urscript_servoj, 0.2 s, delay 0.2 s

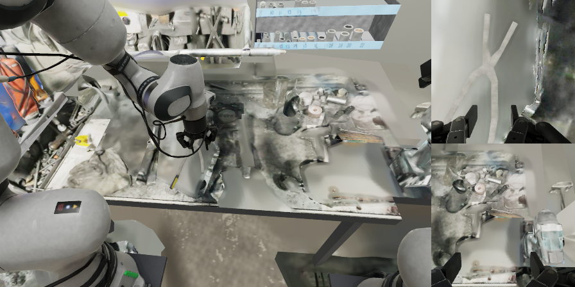R joints -2 -64 -8 -164 -6 128 -7, 350 -389 390, 49 -2 -87, 1 -100 2, 89. L joints 14 18 -32 -142 23 156 -59, 437 164 43, 0 0 -100, 35 -94 0, 48. Camera -100 1 699, 65 12 -75, 11 -99 -7
servoj([-0.0425, -1.1257, -0.1477, -2.8557, -0.1046, 2.2360, -0.1209]) # right
rq_move(0) # right
servoj([0.2499, 0.3123, -0.5551, -2.4847, 0.4045, 2.7216, -1.0228]) # left
rq_move(117) # left

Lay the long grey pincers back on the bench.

servoj([0.3473, 0.0564, -0.7198, -2.5521, 0.0743, 2.5904, -0.8026]) # left
rq_move(0) # left
